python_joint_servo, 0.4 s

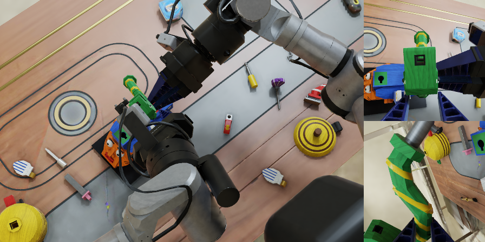R joints -74 -46 36 -60 -132 75 -50, 479 -5 238, 3 94 -34, -35 -31 -88, 18. L joints -103 59 -58 -125 64 83 -12, 441 11 273, 74 -26 -62, -4 -94 34, 35. Camera 142 183 1201, 26 -21 -94, -63 -78 0
right.servo_j([-1.287, -0.811, 0.621, -1.047, -2.301, 1.311, -0.868])
right.gripper.move(0.018)
left.servo_j([-1.803, 1.028, -1.020, -2.185, 1.113, 1.452, -0.215])
left.gripper.move(0.035)

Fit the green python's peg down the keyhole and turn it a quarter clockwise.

right.servo_j([-1.289, -0.814, 0.618, -1.049, -2.303, 1.311, -0.866])
right.gripper.move(0.000)
left.servo_j([-1.770, 0.998, -1.057, -2.145, 1.052, 1.414, -0.205])
